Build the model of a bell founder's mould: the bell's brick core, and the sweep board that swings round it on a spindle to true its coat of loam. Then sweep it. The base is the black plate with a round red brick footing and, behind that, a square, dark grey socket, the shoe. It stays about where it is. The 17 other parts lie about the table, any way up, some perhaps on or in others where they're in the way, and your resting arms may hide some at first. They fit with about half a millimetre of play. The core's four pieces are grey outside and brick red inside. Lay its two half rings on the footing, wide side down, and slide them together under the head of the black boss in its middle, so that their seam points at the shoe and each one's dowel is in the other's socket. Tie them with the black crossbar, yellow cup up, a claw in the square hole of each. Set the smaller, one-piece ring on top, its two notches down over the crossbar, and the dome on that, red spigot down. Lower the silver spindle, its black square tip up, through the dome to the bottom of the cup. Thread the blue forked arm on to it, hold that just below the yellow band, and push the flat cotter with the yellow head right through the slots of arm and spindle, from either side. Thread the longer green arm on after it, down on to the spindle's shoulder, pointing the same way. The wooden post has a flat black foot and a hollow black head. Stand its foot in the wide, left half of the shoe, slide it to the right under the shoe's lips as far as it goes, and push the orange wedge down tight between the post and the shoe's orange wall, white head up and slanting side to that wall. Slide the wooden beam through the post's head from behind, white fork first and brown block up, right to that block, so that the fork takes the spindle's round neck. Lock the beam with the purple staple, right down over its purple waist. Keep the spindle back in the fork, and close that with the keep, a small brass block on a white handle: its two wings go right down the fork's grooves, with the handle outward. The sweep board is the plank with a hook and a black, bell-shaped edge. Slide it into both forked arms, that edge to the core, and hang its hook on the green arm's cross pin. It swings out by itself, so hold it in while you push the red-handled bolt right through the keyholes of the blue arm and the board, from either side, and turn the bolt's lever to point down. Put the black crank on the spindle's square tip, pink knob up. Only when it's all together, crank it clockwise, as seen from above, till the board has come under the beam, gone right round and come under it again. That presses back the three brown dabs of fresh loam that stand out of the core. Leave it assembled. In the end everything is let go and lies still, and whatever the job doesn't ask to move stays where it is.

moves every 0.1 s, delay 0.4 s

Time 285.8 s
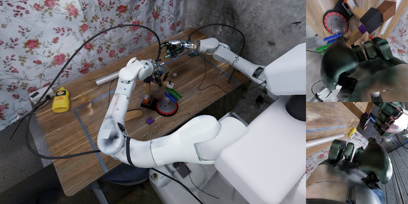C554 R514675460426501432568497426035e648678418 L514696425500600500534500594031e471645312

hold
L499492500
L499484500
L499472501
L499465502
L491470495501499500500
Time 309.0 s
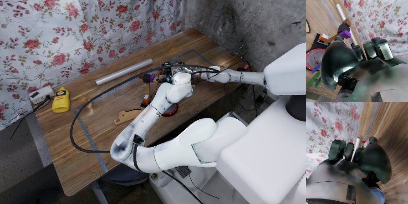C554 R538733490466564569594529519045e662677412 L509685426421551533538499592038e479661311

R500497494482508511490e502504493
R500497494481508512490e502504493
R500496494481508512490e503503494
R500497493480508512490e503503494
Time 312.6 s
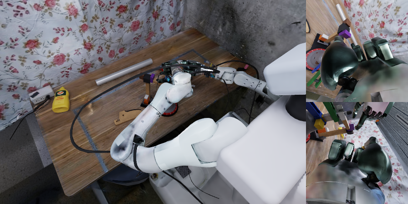C554 R539676449422438489555441441045e675683385 L509685426421551533538499592038e479661311

R513477505489500511490e503500494
R513479505490500510490e503500494
R512481505491499509490e502500495
R511483505492499508490e502500496
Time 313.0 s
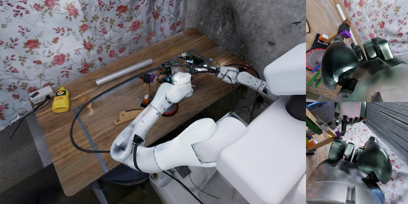C554 R543667450432427500565440453045e677683383 L509685426421551533538499592038e479661311

R511486504492500507490e502499496
R510488503493500506490e502499495
R508490504495500505490e501500496
R506492504496500504490e500500498
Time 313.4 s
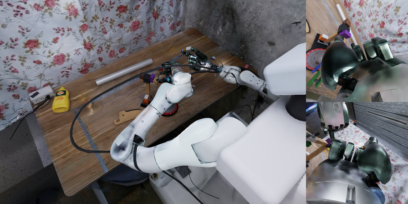C554 R548659452442419510573443462045e678683381 L509685426421551533538499592038e479661311

R505495502497500503490e501500498
R503497501e501500498
R502498501e500500499
hold
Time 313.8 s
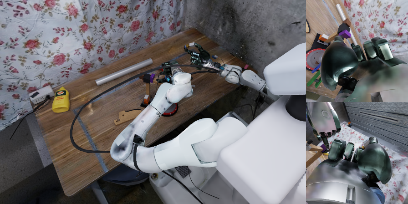C554 R551654454449416517577446467045e678683380 L509685426421551533538499592038e479661311

hold
hold
hold
R500511500
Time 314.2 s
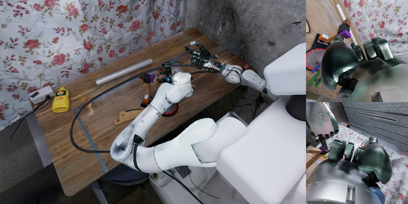C554 R551654454449416518578446467045e678683380 L509685426421551533538499592038e479661311

R500519500
R500523501
R500513502
R500510502
R500509501
R500511501
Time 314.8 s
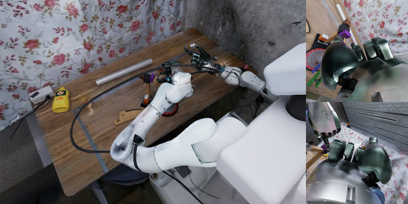C554 R551659454449416518578446467045e678683379 L509685426421551533538499592038e479661311

R500510501
R500509501
R500509501
R500508501
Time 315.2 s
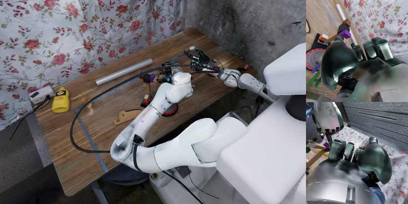C554 R552662454449416518578446467045e677684379 L509685426421551533538499592038e479661311

R500506501
R500503501
hold
hold
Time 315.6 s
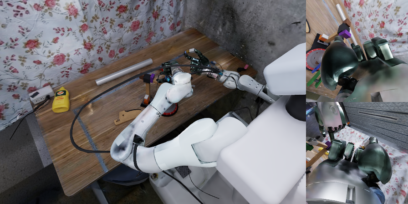C554 R552666454449416518578446467045e677684378 L509685426421551533538499592038e479661311

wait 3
L504495499500500499500
L508491499500500498500
L518478503501501489500
L526469507501502481500
L525460514503501476494
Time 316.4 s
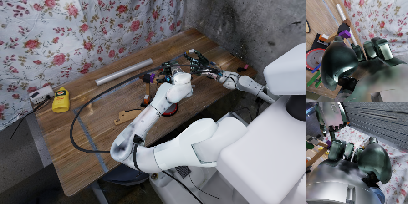C554 R552666454449416518578446467045e676684378 L509685426421552533538499592038e479660312

L523461518503500473494
L519465519503500472500
L518468520502500472500e498494506
L518472520502500472500e500498505
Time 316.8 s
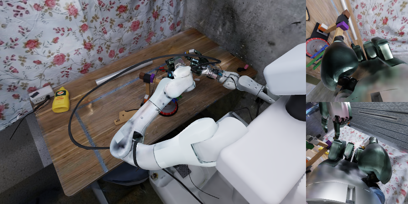C554 R552666454449416518578446467045e676685378 L521675428441573535539488591036e478659315

L518474520502500472500
L518477520501501471500
L518481520500501471500
L519484522500500471500
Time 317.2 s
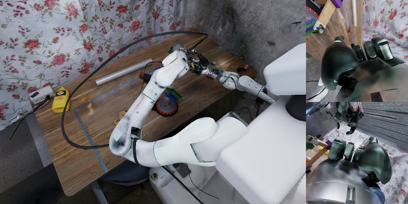C554 R552666454449416518578446467045e676685378 L530664434470588537534473590035e478658318

L521487522500500470500
L520493520500501474500
L517499518500501478500
L513504513500500486500
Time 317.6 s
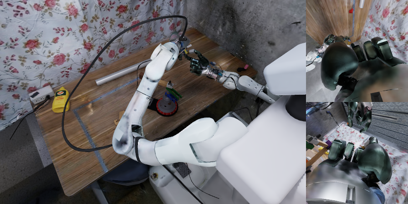C554 R552666454449416518578446467045e676685378 L539655442508592539522460589035e481661321

L509508509499500492500
L506507505499500496500
L504506503
L502504501
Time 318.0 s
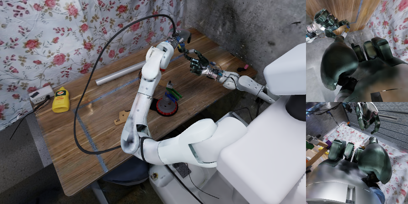C554 R552666454449416518578446467045e676685378 L546652449535585540510454588035e487667324

L501503500
L501502500
L501502500
hold
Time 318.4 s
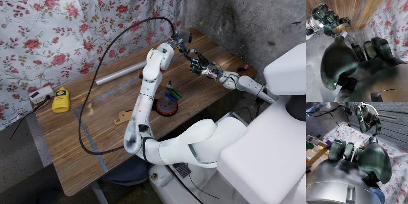C554 R552666454449416518578446467045e676685378 L547654450538584539509455589035e488669324

hold
hold
hold
L504508503
L508515507498500500500
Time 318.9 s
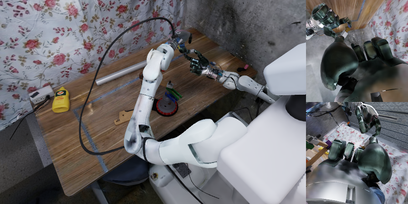C554 R552666454449416518578446467045e676685378 L547654450538584539509455589035e489670324

L510520507497500499500
L508517507
L506513506
L505511504
L505509502
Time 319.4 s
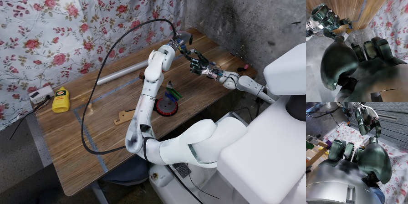C554 R552666454449416518578446467045e676685378 L550659452538584538509456590035e490671325

L504508502
L503507503
L503506502
L503506502
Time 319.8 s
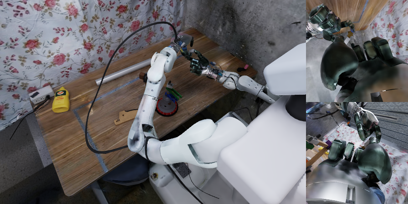C554 R552666454449416518578446467045e676685378 L551663454538584538508456590035e492672326

L503507502
L502505502
L501502501
L500500500500500500467
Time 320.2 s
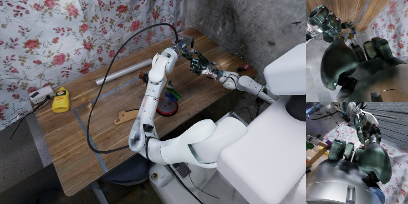C554 R552666454449416518578446467045e676685378 L553666455538584538508456590035e493673326

L500500500500500500467
L499500500500500500489
L499500500500500500489
L499500500500500500489
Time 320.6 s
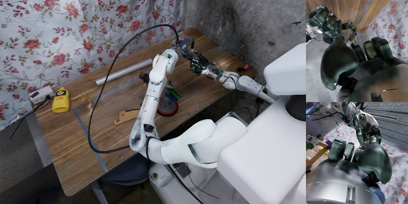C554 R552666454449416518578446467045e676685378 L553667455539584537508457590014e493673327

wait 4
R500500500500500500525
R500500500500500500525
R500500500500500500519
hold
hold
hold
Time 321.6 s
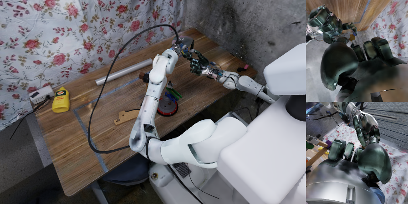C554 R552666454449416518578446467061e676685378 L553667455539584537508457590014e493673326

hold
R505509498
R510517496
R516531495
R520537494
R514527497 L500496499
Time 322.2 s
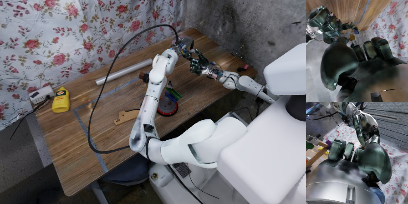C554 R553668453450415517578447467063e677684377 L553667455539584537508457590014e493673326

R505511500 L500492498500500501490
L495491490498501506490
L491491482497501510490
L483499468496502518490
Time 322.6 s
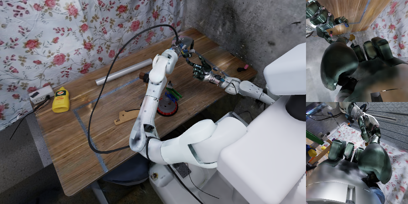C554 R558678451449416518578446467063e678684375 L553667455539584537508457590014e492672326

L478508455494504525490
L475518450492504528490
L475522452493504527490
L477529455493504525490
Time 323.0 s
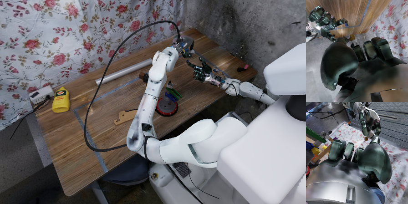C554 R558678451449416518578446467063e678684375 L549667445523593530518466592014e487668324

L477535456493504524490
L481534466494503518490
L486532475495502513490
L491525486497501508490e494493488
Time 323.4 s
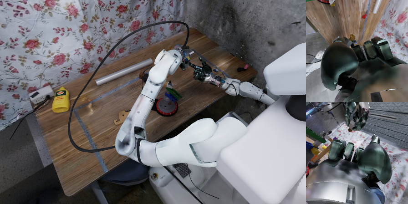C554 R558678451449416518578446467063e678684375 L539677426490598519532485594014e481662317

L496519492498501504490e495493491
L497511497
L497507499
L498505500
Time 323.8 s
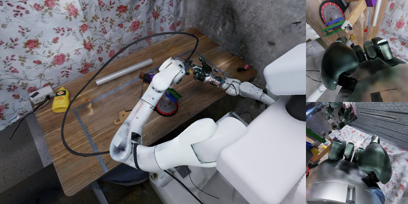C554 R558678451449416518578446467063e678684375 L534687418475596514535495593014e478659312

L499505499
L500504499
L500503499
hold
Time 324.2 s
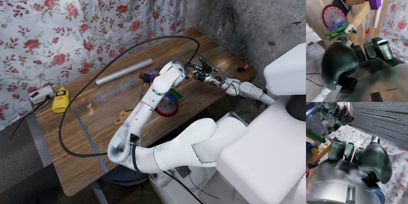C554 R558678451449416518578446467063e678684375 L533690418473595514536496593014e477658310

hold
hold
hold
hold
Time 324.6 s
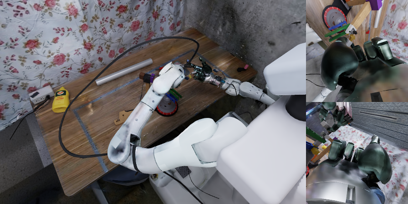C554 R558678451449416518578446467063e678684375 L533690417473595514536496593014e477658309

hold
L500500500
L501499500501499500490
L500502501
L500506500
L498506501
L498505500
L498504501
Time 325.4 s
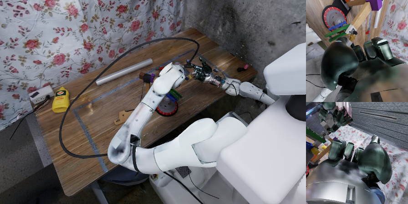C554 R558678451449416518578446467063e678684375 L533691417473595515535495594014e477659309

L497503501
L496502501
L496500502
L497500502
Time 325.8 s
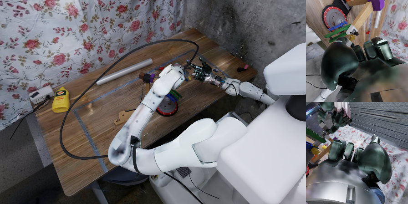C554 R558678451449416518578446467063e678684375 L532692418473595515535495594014e478659308

L498499501
L498498501
L498498501
L498498501
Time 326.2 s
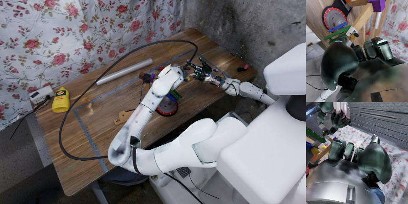C554 R558678451449416518578446467063e678684375 L532693418473595514535496594014e477659308

L498499501
hold
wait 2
L500499501
L501499500
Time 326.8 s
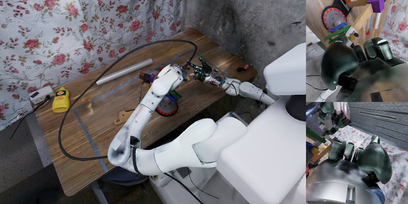C554 R558678451449416518578446467063e678684375 L531693418473595514535496594014e477659308

L500499500
L500499501
L500501501
L500503500
L500506500
L500509499
L500507498
L500505498
L501503499
L501503499
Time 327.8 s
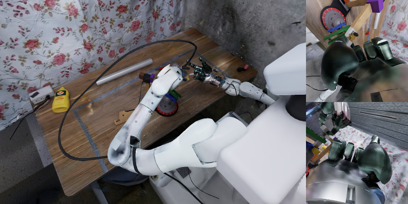C554 R558678451449416518578446467063e678684375 L531694419473595515535495594014e477659308

L500503499
L500502499
hold
hold
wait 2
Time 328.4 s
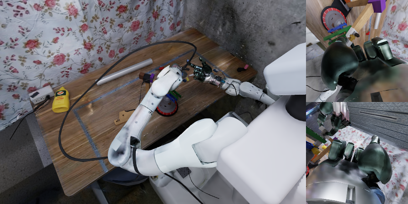C554 R558678451449416518578446467063e678684375 L531695418473595515535495594014e478659307

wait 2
L500499500500501499490
L500502500
L499504501
L499505500
L500505500
L500505500
L500504500
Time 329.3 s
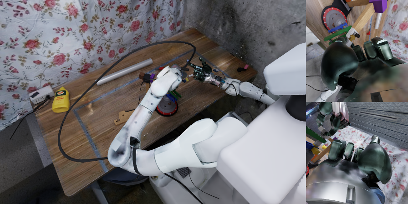C554 R558678451449416518578446467063e678684375 L531696418474595515536495593014e478659307

L500502500
hold
hold
hold
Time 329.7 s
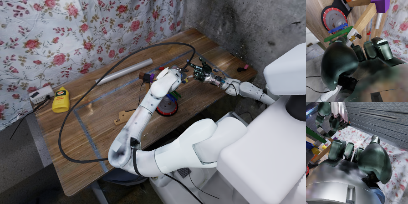C554 R558678451449416518578446467063e678684375 L531697419474595515536495593014e478660306

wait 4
L499501499500500500516
L499501499500500500516
L499501500499500500512
L502498501
L503497501
L502497501
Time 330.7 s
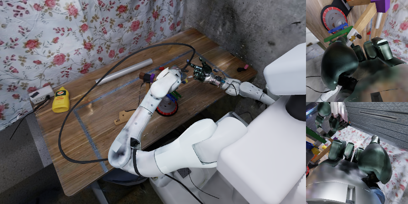C554 R558678451449416518578446467063e678684375 L530698418474596514535496593023e478660306

L502498501
L503490500
L505483498
L506472498
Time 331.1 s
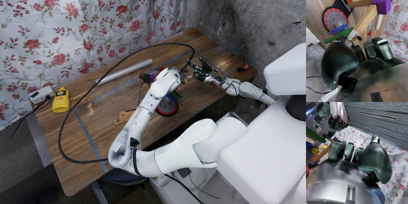C554 R558678451449416518578446467063e678684375 L530698418474596514536496593025e478660306

L507466497
L505468497502498498500
L502473496503496495500
L494481491503492486500
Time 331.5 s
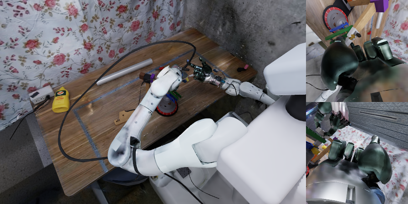C554 R558678451449416518578446467063e678684375 L533691417475596513536497593025e477658308

L490487486503489478500
L481497484503486475508
L479503484503486475508
L477511484501486475500
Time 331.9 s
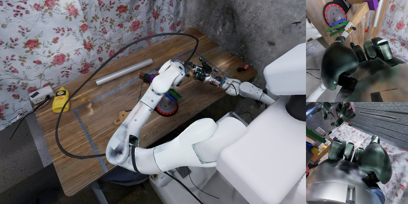C554 R558678451449416518578446467063e678684375 L534680414489598516529488595025e476655300

L477515484501486475500
L475520486501486475500
L475524487500487475500e524512463
L476529489500487475500e530533472
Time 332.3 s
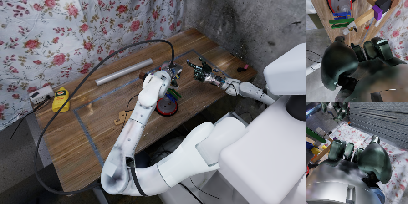C554 R558678451449416518578446467063e678684375 L529678410518596522509476597031e478651282

L479527493501486472500
L482529496502486472500
L483530499502487473500
L487532501502487473500
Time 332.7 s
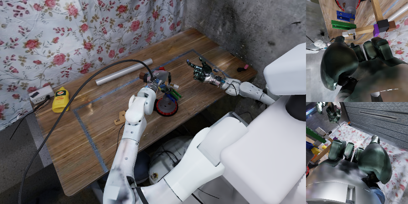C554 R558678451449416518578446467063e678684375 L520684407548581533479474594031e486653267

L489533503502487473500
L493534506502488472500
L495535508502488473500
L499529510502490478500
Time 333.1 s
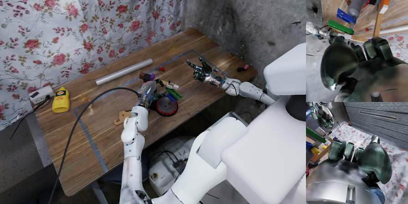C554 R558678451449416518578446467063e678684375 L513692408565561546457480588032e496664263

L503522510502492483500
L505513509502495490500
L506508507501498495500
L504503504
